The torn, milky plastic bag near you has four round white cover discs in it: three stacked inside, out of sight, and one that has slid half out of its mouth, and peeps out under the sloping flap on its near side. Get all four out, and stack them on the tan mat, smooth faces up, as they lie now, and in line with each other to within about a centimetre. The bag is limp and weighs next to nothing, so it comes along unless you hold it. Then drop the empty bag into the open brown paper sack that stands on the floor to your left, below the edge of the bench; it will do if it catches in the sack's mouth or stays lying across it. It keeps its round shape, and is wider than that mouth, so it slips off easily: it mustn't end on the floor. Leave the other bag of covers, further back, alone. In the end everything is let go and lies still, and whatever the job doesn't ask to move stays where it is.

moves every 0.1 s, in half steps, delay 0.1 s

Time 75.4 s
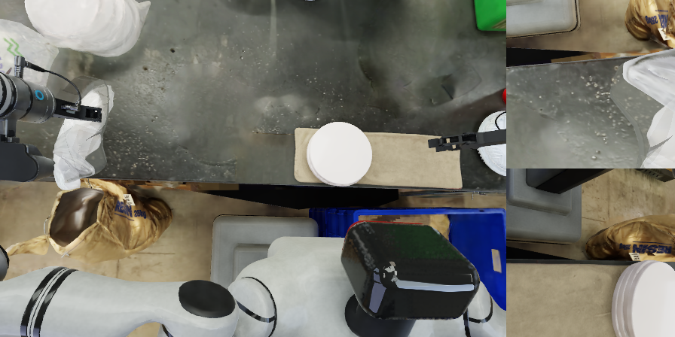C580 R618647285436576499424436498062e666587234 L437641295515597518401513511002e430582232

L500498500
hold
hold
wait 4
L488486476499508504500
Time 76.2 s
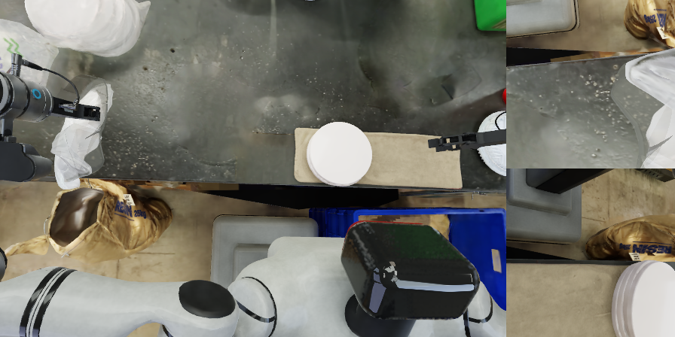C580 R618647285436576499424436498062e666587234 L437641295515597518401513511002e430580231

L474472453496516509500
L465468441494518510500
L479480464497510505500
L478482462497510505500
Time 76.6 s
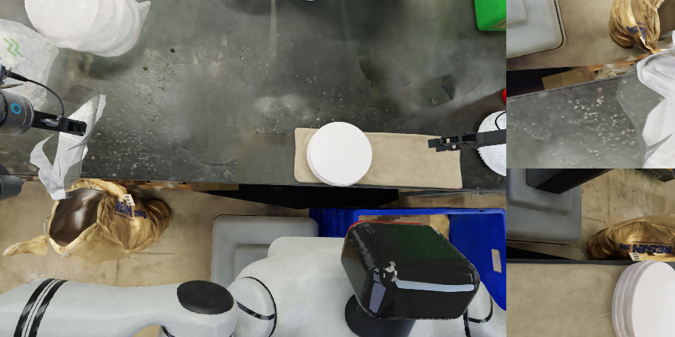C580 R618647285436576499424436498062e666587234 L432636287512598515403508522002e430577227

L472474451498518507500
L465470441494516510500e503458460
L479482464498508507500e503464470
L477480465498508507500
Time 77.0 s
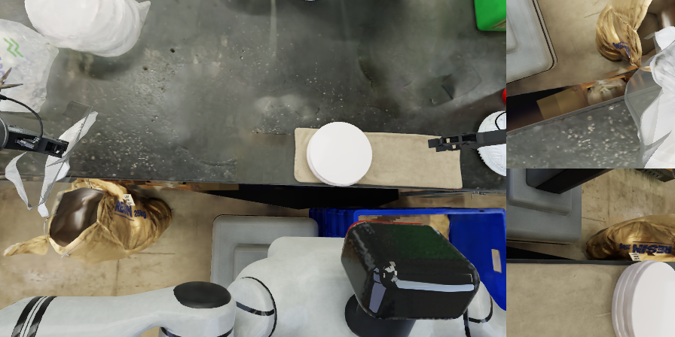C580 R618647285436576499424436498062e666587234 L427632277509599511406504533002e430572221

L472476451498516507500
L464474439496516509500
L478486462495508505500
L477492458495506505500e509474469
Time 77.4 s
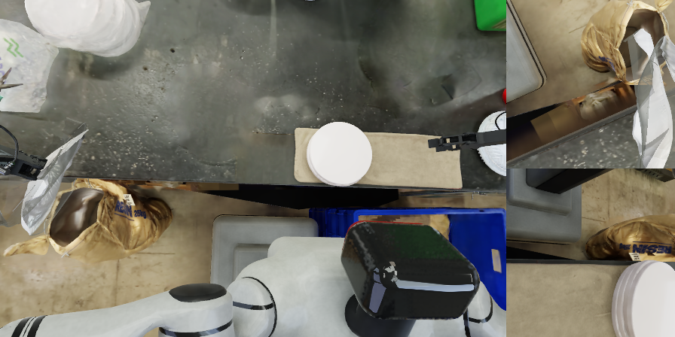C580 R618647285436576499424436498062e666587234 L422627267504600509410500543002e431567214

L471488448498514507500e512474456
L461490435496512507500
L463496435496510507500
L462502431495508505500
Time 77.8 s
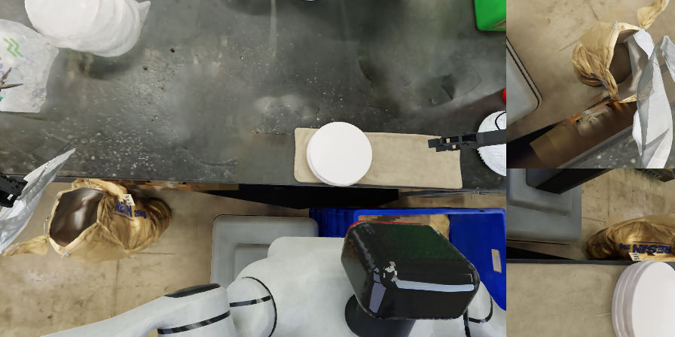C580 R618647285436576499424436498062e666587234 L415624257500600508415496553002e432564207

L464506429497510503500
L479506456e512488466
L479512456497502503500e514488466
L469510448498508507500
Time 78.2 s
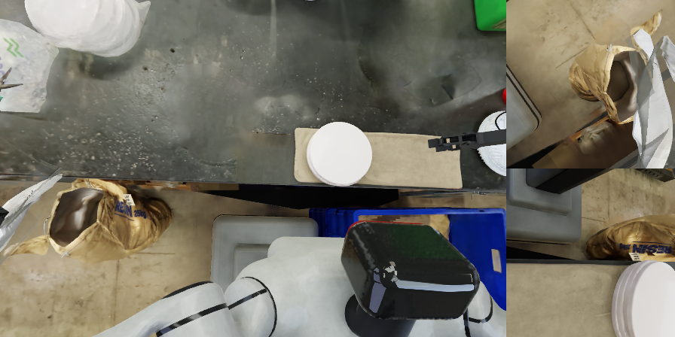C580 R618647285436576499424436498062e666587234 L410625247499600506419495558002e434565201

L467514442497506505500
L473534449499504502500
L475552457499506502500
L485540473e508512473
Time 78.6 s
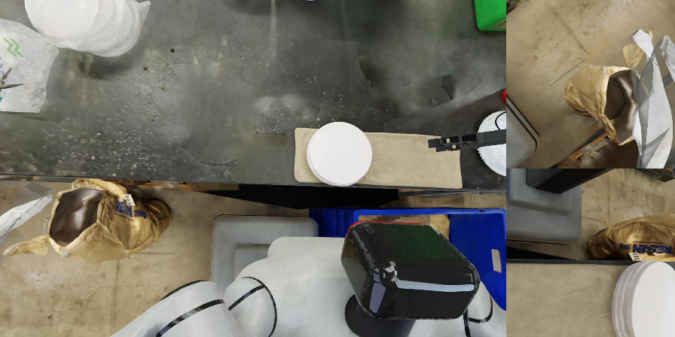C580 R618647285436576499424436498062e666587234 L404629237495600505423493563002e435567194

L493546489e505512480
L495562497
L495568497
L497568503
